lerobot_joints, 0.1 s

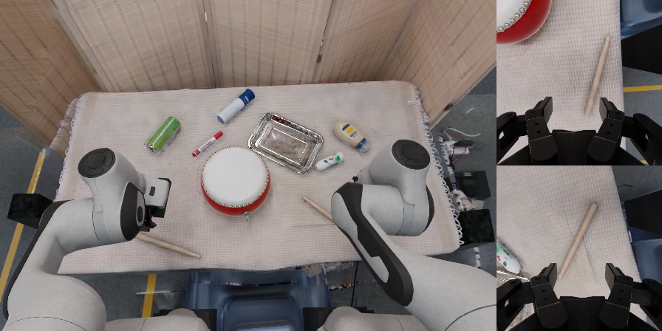R joints -3 -35 2 -163 4 130 57, 333 -248 217, 2 3 -100, -97 25 -1, 58. L joints 3 -35 9 -164 4 128 59, 315 307 214, -1 -4 -100, -99 11 0, 58. Camera 71 39 1059, 42 0 -91, -1 -100 -1
{"right_j1.pos": -2.5, "right_j2.pos": -34.6, "right_j3.pos": 1.6, "right_j4.pos": -163.5, "right_j5.pos": 3.5, "right_j6.pos": 130.0, "right_j7.pos": 56.5, "right_grip.pos": 68, "left_j1.pos": 2.9, "left_j2.pos": -35.4, "left_j3.pos": 9.2, "left_j4.pos": -163.9, "left_j5.pos": 3.6, "left_j6.pos": 127.9, "left_j7.pos": 59.5, "left_grip.pos": 68}

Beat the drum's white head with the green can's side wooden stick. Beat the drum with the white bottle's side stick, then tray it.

{"right_j1.pos": -3.3, "right_j2.pos": -31.5, "right_j3.pos": 2.4, "right_j4.pos": -165.0, "right_j5.pos": 4.2, "right_j6.pos": 134.7, "right_j7.pos": 60.4, "right_grip.pos": 68, "left_j1.pos": 3.4, "left_j2.pos": -32.9, "left_j3.pos": 12.0, "left_j4.pos": -165.4, "left_j5.pos": 4.7, "left_j6.pos": 131.8, "left_j7.pos": 64.1, "left_grip.pos": 68}
